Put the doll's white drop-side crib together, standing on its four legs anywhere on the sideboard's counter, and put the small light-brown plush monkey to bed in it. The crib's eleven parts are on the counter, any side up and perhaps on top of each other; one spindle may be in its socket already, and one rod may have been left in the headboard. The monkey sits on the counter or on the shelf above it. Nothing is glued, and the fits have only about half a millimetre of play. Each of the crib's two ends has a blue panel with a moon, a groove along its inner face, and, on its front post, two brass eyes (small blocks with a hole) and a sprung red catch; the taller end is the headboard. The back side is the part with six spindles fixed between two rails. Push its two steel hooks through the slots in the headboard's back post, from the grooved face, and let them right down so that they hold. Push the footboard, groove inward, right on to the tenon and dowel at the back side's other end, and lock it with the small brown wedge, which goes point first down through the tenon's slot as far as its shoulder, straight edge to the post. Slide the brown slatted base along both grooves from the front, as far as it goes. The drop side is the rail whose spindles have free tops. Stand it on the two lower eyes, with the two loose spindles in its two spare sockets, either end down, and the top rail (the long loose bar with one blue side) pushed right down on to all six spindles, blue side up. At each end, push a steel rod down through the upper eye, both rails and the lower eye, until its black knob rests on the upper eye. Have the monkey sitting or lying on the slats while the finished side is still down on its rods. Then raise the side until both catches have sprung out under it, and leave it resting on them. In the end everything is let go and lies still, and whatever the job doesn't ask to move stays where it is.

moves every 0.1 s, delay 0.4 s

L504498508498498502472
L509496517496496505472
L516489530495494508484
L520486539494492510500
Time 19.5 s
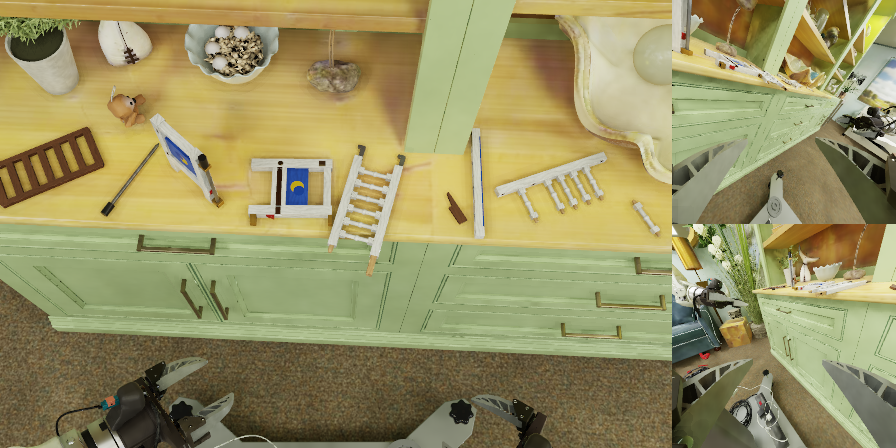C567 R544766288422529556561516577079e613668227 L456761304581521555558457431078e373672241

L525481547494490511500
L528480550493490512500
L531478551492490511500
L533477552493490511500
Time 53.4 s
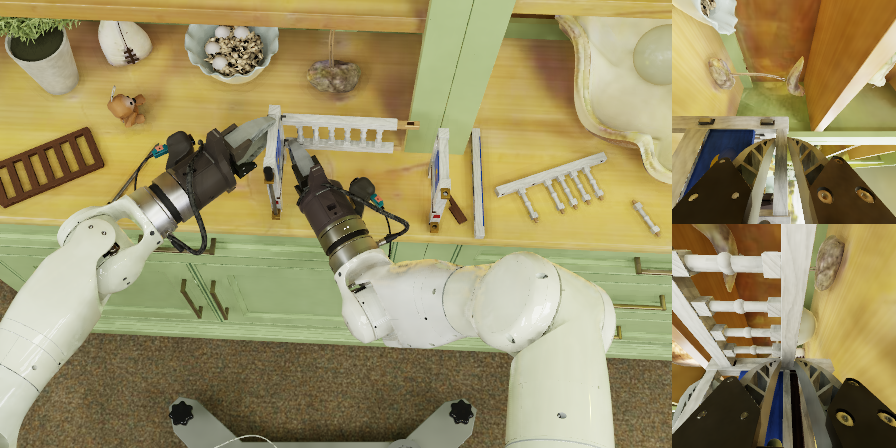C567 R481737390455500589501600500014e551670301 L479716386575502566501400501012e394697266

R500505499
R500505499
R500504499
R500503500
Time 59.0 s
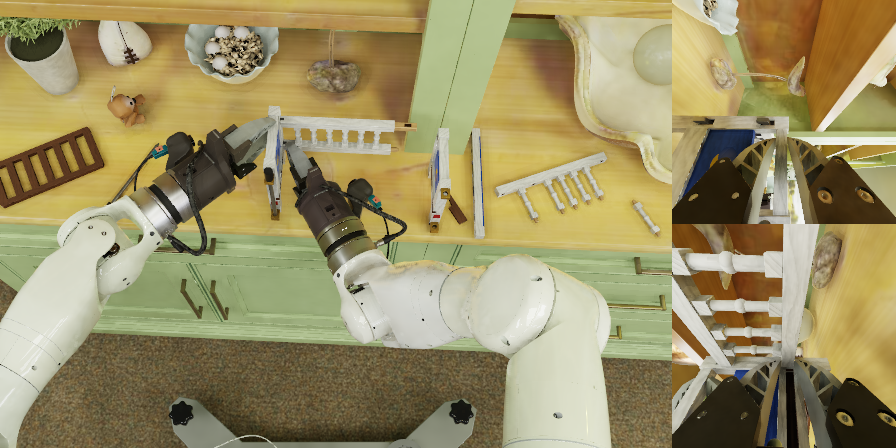C567 R481739390455501589502600499014e550670301 L479716386575502566502400501012e394697266

R498494501 L499502501
R498494501 L499502501
R498494501 L499502501
R498494501 L499502501
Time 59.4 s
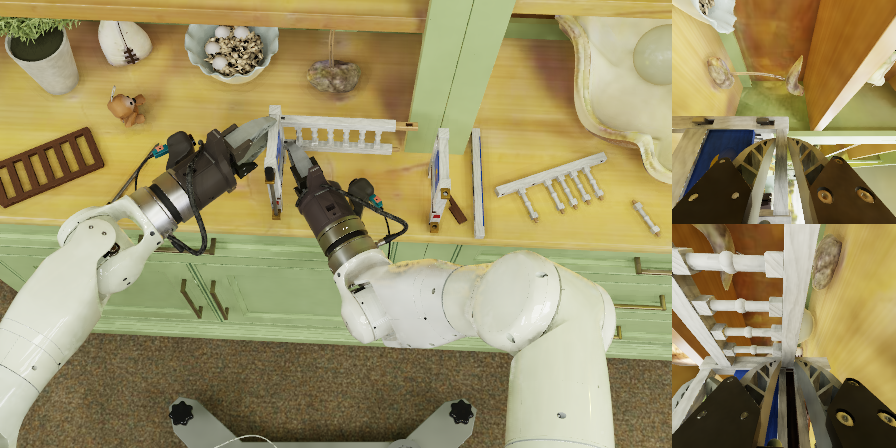C567 R481738390455502589502600499014e551669301 L479715386576501565501400501012e394697266

R499495501
R499496500
R499497500
hold
hold
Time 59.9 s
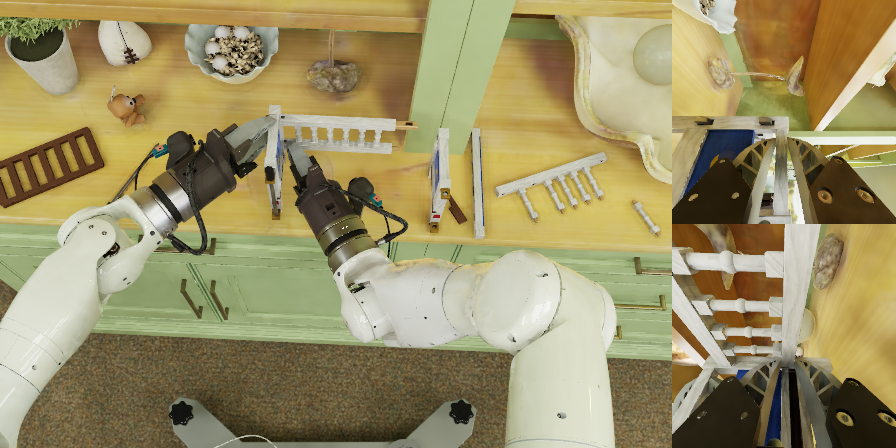C567 R481737390455502589502600499014e551669301 L479715386576502566501400501012e394697266

R498499500
R497500500500498500490
R497500500
hold
R499502500
R499504500
R499504500
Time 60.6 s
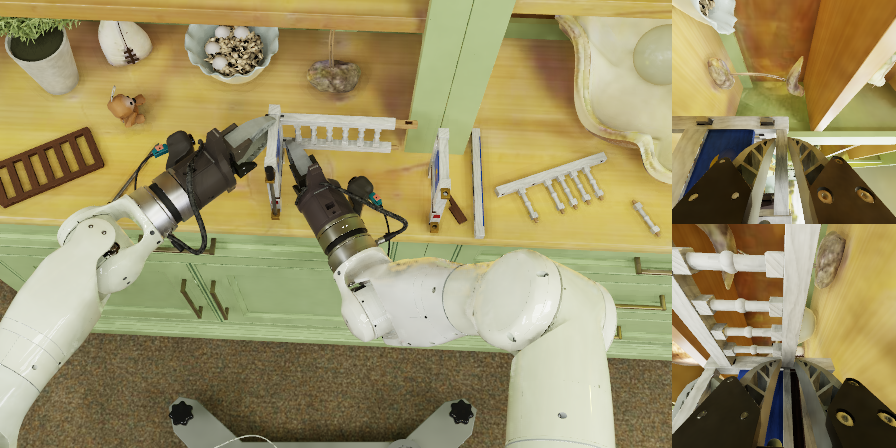C567 R481737390454501589501600499014e551669301 L479715386575502566501400501012e394697266

R499506499
R499508499
R500507499
R500506499 L501499499
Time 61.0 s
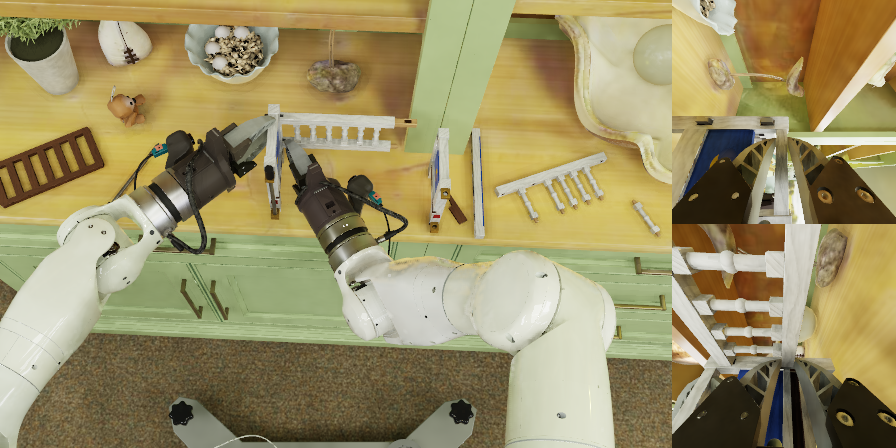C567 R480737390453501588501600500014e551669301 L478715386575502566501400501012e394697266

R500506499 L501499499
R501506499 L501499499
R501506499 L501499499
R501505499 L501499499
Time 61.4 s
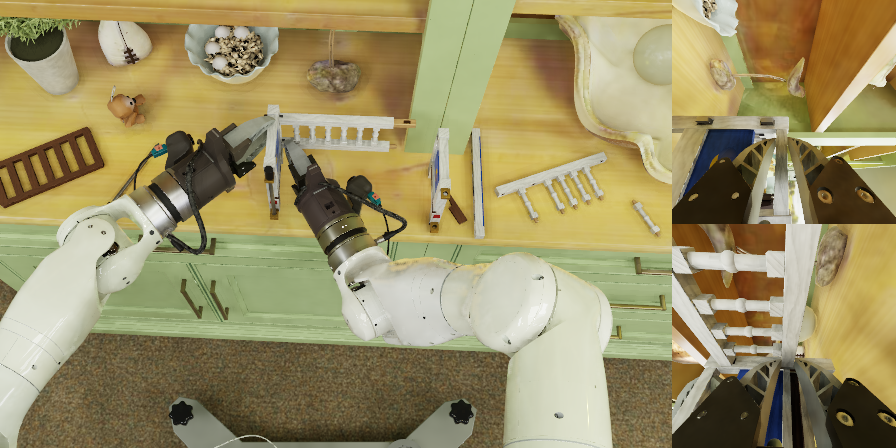C567 R480737390453500588501600500014e550670301 L478716386575502566502400501012e394697266

R501505499 L501499499
R501504499 L501498499
R500503499 L501498499
R501502500 L501498500
R501502500 L501498500
R501502500 L501498500
R501502500 L501498500
L501498500
L501498500
L501498500
R502501500
R503502500
R503503500
R502503500
R501502500
R501502500
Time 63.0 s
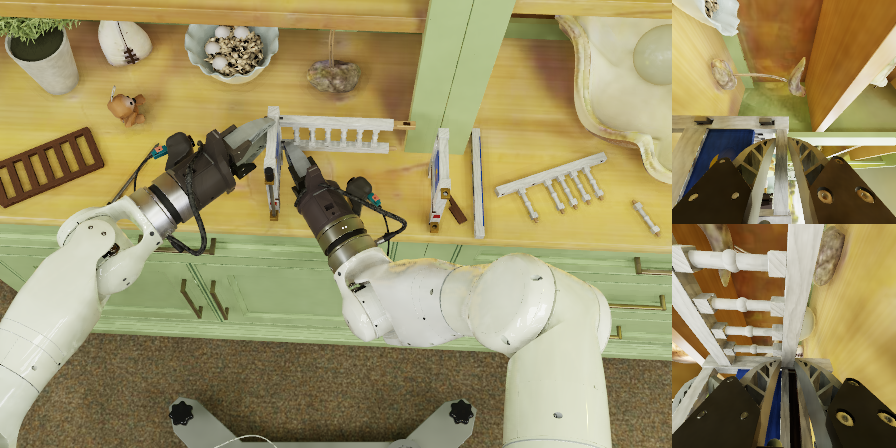C567 R480739390453501588502600500014e550670301 L478716386575502566502400501012e394697266

R501502500
R501502500
R502502500
R502502500
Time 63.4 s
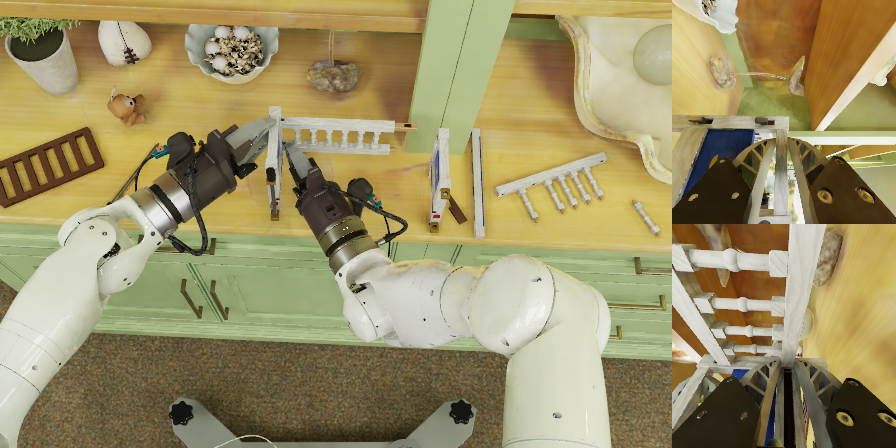C567 R480739390453501588501600500014e550671301 L479716386576502566502400501012e394697266

R501502500
R501502500
R501502500
R502502500
R502502500
R501501500
R502501500
R502502500
R501501500
R501501500500501500515
R501501500500501500515
R501501500500500500512
R500497501 L498501501
R500497501 L499501501
R500497501 L499501501
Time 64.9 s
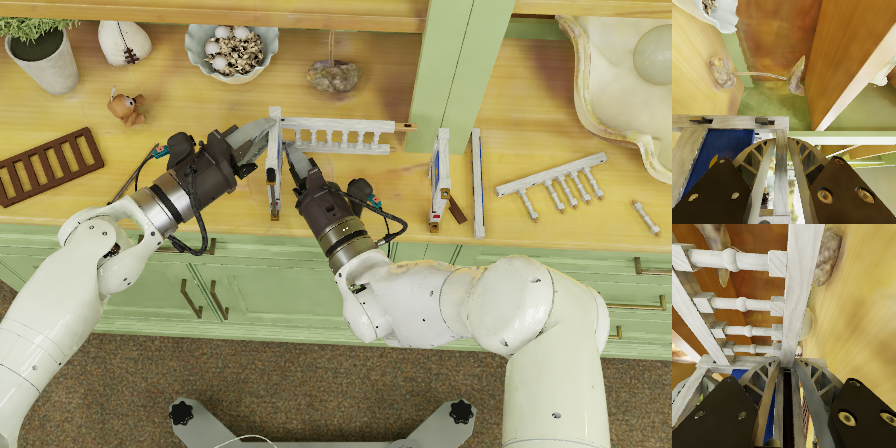C567 R481740390453501588502600499026e550671301 L479716386576502565502400501012e394697266

R500497501
R500498501
R500498501
R504498493
R508498486
R510499482498500502500
R509496482497500504500
R506487484494499510492
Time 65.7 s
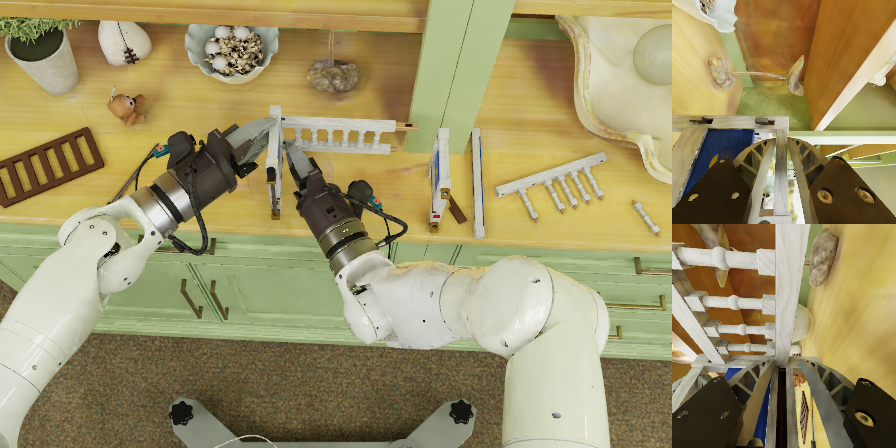C567 R481739389453500588501600500028e551671301 L479716386576502565501400501012e394697266

R503481485492499515492
R504474486490499519495
R506473485487498522500
R511474486486498523500
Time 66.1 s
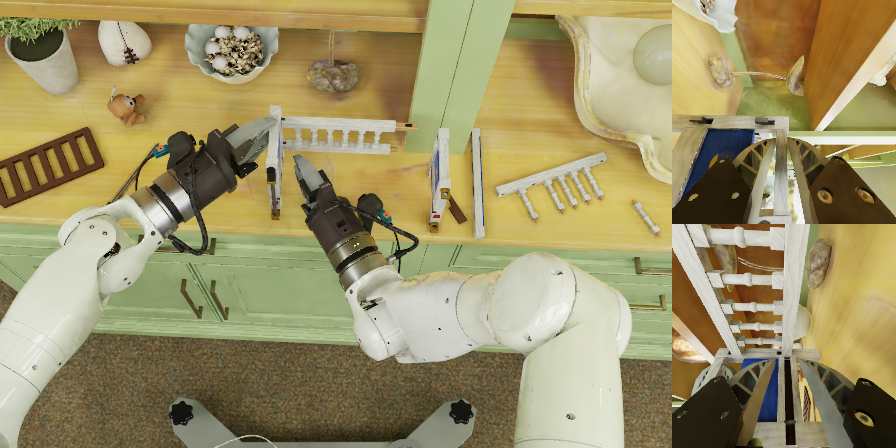C567 R484738382452502588495600495025e557668300 L479716386576502565501400501012e394697266

R514476487486499523500
R517478488486499523500
R518479489487499523500
R521481490486499523500
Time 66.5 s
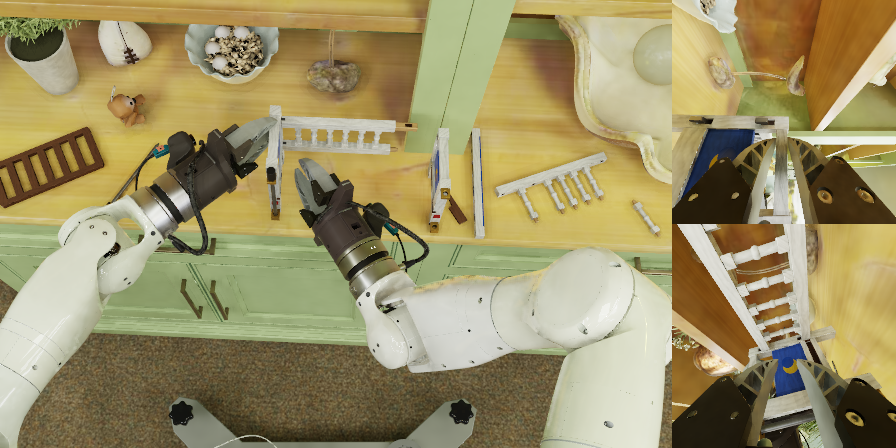C567 R487727376449501586466591478021e568662298 L479716386576502565502400501012e394697266

R522482490486498523500
R524482492486499523500
R525485493486499522500e533499472
R526486494486499522500e532500470
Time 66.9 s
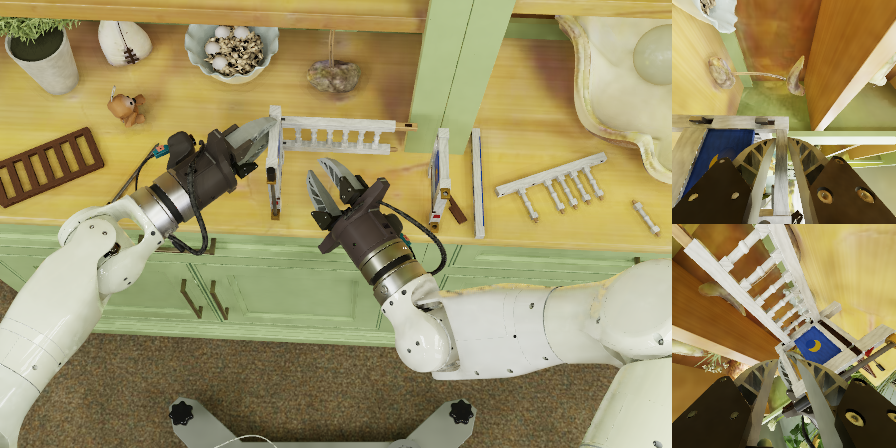C567 R494720370447501585439569461021e581658291 L479716386576502565502400501012e394697266

R529488495485499523500
R529490496485498522500
R530490497485499522500
R530493498485499521500
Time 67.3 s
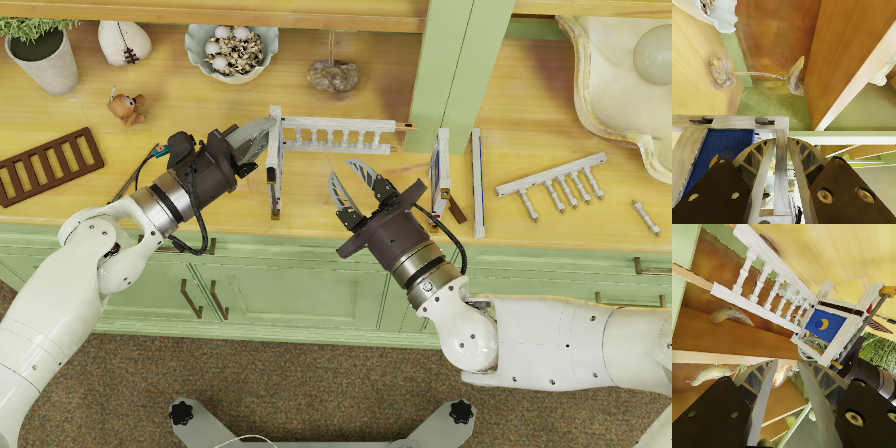C567 R504714367444501583423536448021e593656281 L479716386576502565502400501012e394697266

R529495499485499521500e520510468
R531497502485499521500e518514468
R533499502485499522500
R531502503485499521500
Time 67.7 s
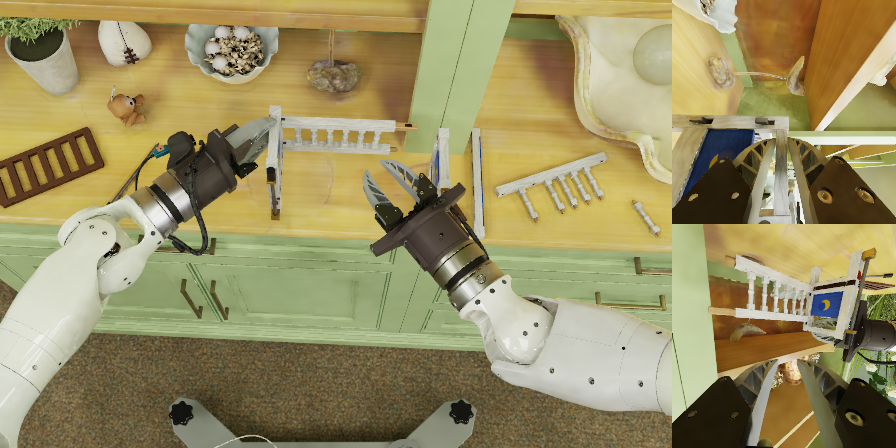C567 R515710365441501581419496441021e602656270 L479716386576502565502400501012e394697266

R530505505484499520500
R528507506484499520500
R527508507484500521500
R525511507483499521500
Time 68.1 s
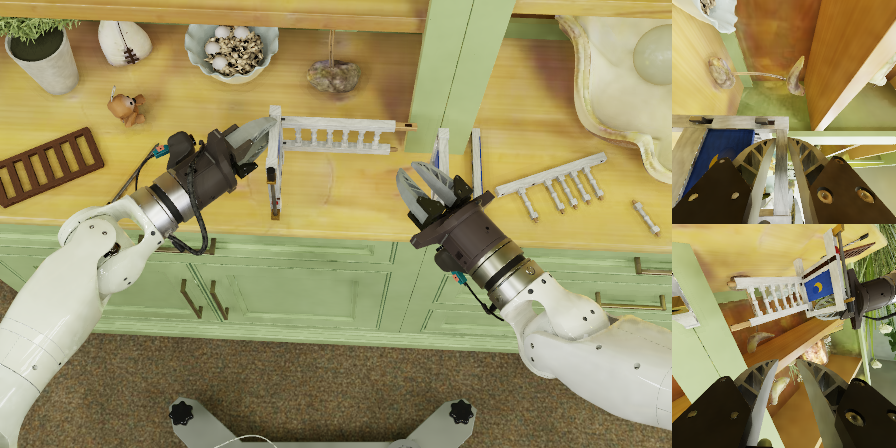C567 R526710365439500579428459444021e608659260 L479716386576502565502400501012e394697266

R524513508483498520500
R522515510484499519500
R518517511483499519500
R514520512483498519500
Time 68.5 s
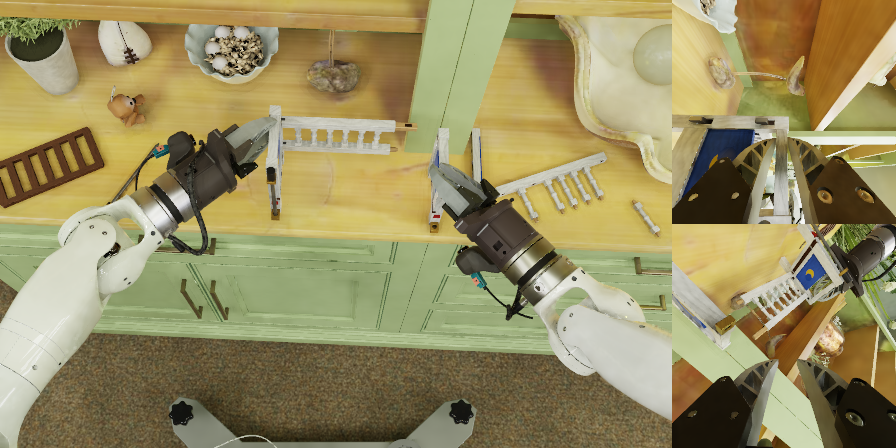C567 R536713367437500577448427457021e608661258 L479716386576502565502400501012e394697266

R513522514483498519500
R510523513485499517500
R507522513487499514500e489518514
R503518510491499510500
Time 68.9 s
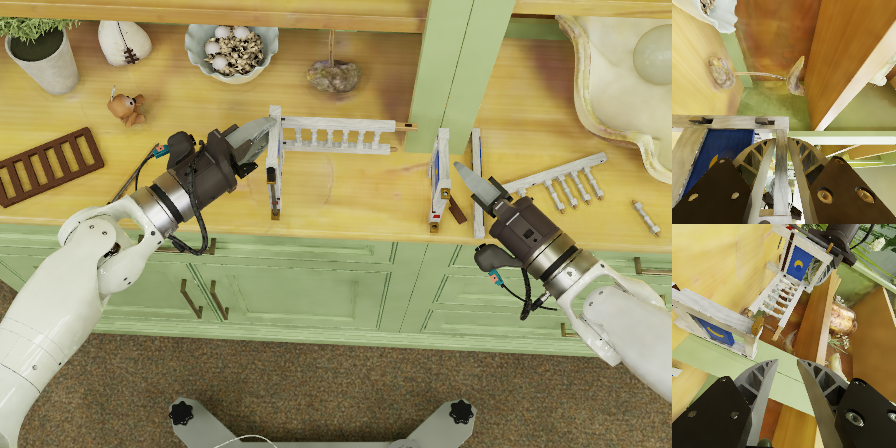C567 R544719371434500575473407477021e606664261 L479716386576502565502400501012e394697266

R504513508493500507500
R502509505495500505500
R502507505497500504500
R501504502498500503500
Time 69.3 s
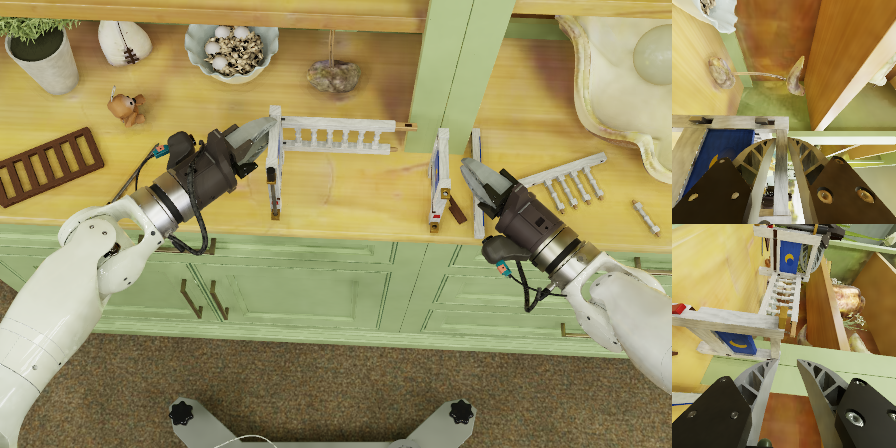C567 R546727376433500574494400494021e603670267 L479716386576502565502400501012e394697266

R501502501
hold
hold
R494501506
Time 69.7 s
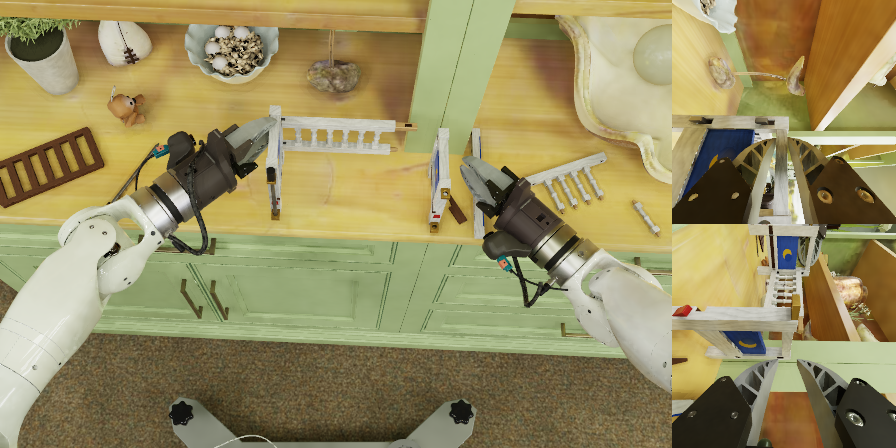C567 R547730378432500574500400500021e601672269 L479716386576502565502400501012e394697266

R490500511
R488499512
R491499510
R493500508
R496500505
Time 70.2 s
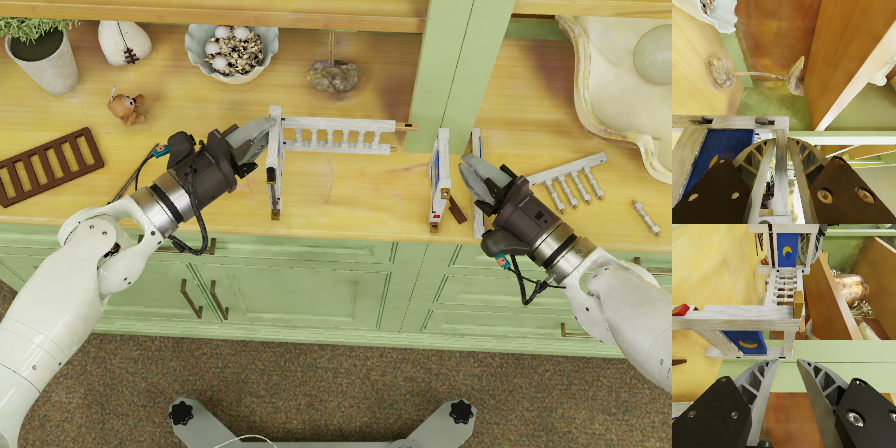C567 R545730380432500574501400500021e599673271 L479716386576502565502400501012e394697266

R497500504
R497501504
R496500504
R497500504
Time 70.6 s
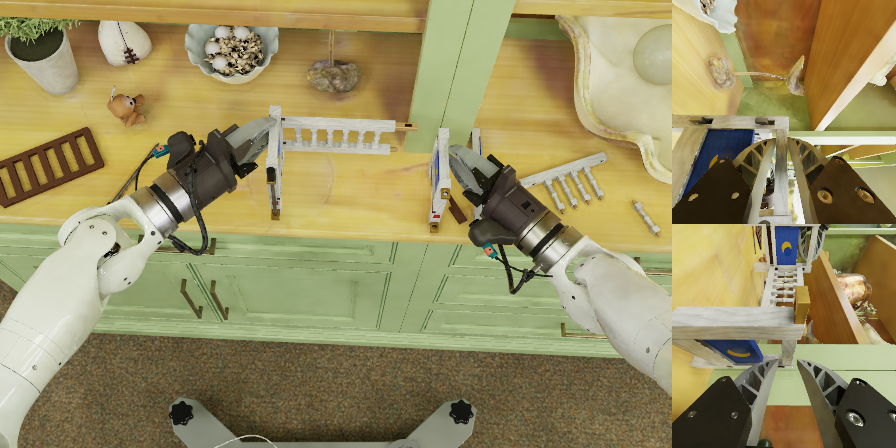C567 R542730383432500574501400500021e597674273 L479716386576502565502400501012e394697266

R497500504
R496500505
R497501504
R499501502500500499479
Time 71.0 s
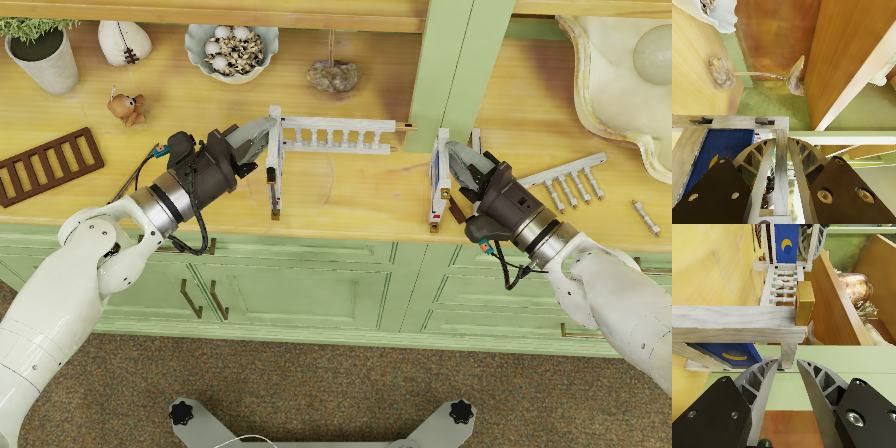C567 R541730384432500574501400500021e596674274 L479716386576502565502400501012e394697266

R500501500500500499479
R500500500500500500489
R500500500500500500489
R500500500500500500489
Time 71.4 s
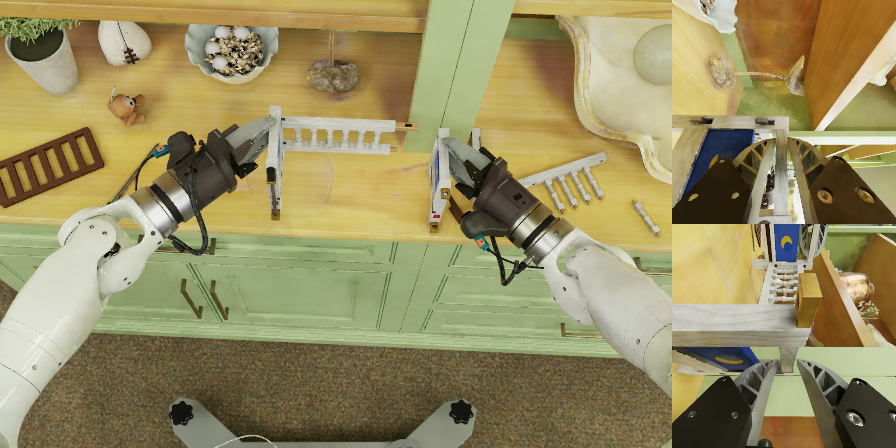C567 R540730385432500574500400500012e596674275 L479716386576502565502400501012e394697266

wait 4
R497488498
R494476496500500502490
R487472497501500503490
R483477497501500503490
R488486498
R496493500
